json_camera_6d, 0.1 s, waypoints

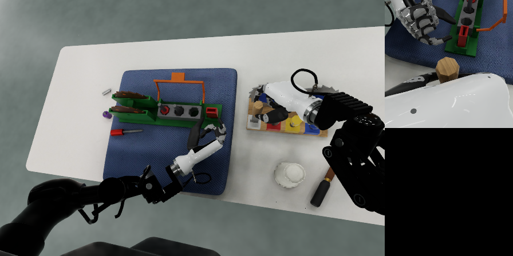R 170 -48 602, -60 28 75, -10 -95 29, 23, tips -36 124 221, -31 163 205, -40 120 159, -60 125 150, -80 130 142. L 54 -26 660, 19 -82 53, 97 8 -23, 40, tips 36 117 225, 31 173 207, 41 123 159, 61 128 151, 82 135 145. Camera 745, -20 -25 -95
{"right": {"position": [0.170, -0.048, 0.602], "rotation": [-0.795, -0.099, -0.599, -0.096, -0.954, 0.285], "gripper": 0.023, "thumb": [-0.036, 0.124, 0.221], "index": [-0.031, 0.163, 0.205], "middle": [-0.040, 0.120, 0.159], "ring": [-0.060, 0.125, 0.150], "little": [-0.080, 0.130, 0.142]}, "left": {"position": [0.054, -0.026, 0.660], "rotation": [-0.148, -0.562, -0.814, 0.970, 0.078, -0.230], "gripper": 0.040, "thumb": [0.036, 0.117, 0.225], "index": [0.031, 0.173, 0.207], "middle": [0.041, 0.123, 0.159], "ring": [0.061, 0.128, 0.151], "little": [0.082, 0.135, 0.145]}}

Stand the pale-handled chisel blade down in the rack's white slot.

{"right": {"position": [0.172, -0.045, 0.613], "rotation": [-0.795, -0.097, -0.599, -0.096, -0.955, 0.282], "gripper": 0.000, "thumb": [-0.036, 0.124, 0.221], "index": [-0.031, 0.163, 0.205], "middle": [-0.040, 0.120, 0.159], "ring": [-0.060, 0.125, 0.150], "little": [-0.080, 0.130, 0.142]}, "left": {"position": [0.053, -0.026, 0.660], "rotation": [-0.149, -0.561, -0.815, 0.969, 0.080, -0.232], "gripper": 0.046, "thumb": [0.036, 0.117, 0.224], "index": [0.031, 0.173, 0.208], "middle": [0.041, 0.123, 0.159], "ring": [0.061, 0.128, 0.151], "little": [0.082, 0.135, 0.145]}}
